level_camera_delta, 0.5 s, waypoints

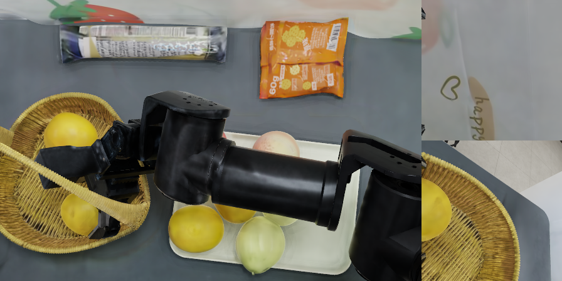R -202 855 21, -54 71 -45, -40 26 88, 93. L -329 638 278, 26 30 92, 96 2 -28, 107. Camera 912, 0 99 16, 100 0 0

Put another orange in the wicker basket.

R542430607502511496499
